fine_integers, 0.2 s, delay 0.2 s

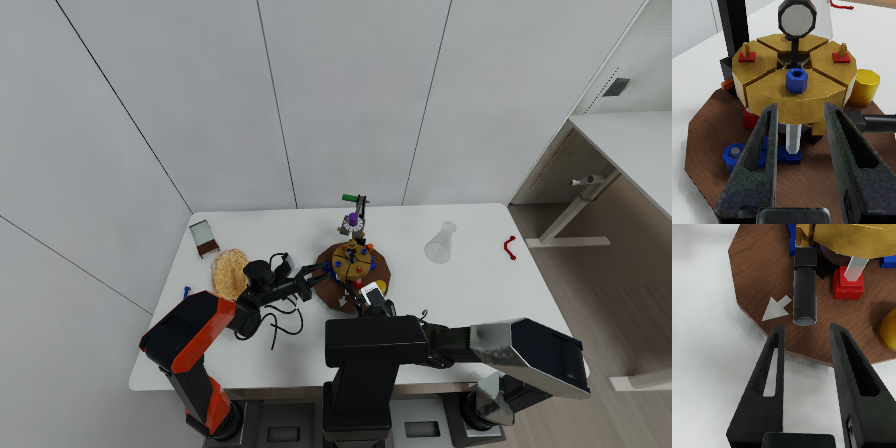R 227 -36 104, 76 39 -53, 46 -89 0, 26. L 313 58 132, 43 -89 -14, -90 -44 1, 26. Camera -75 21 831, 62 0 -79, -3 -100 -2
22716,-3632,10404,-24915,-6021,-13890,2558,31328,5802,13155,16622,-10280,14337,2630

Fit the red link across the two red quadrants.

22306,-3717,10601,-24917,-5974,-13858,2636,31293,5967,13195,16614,-10293,14371,2685
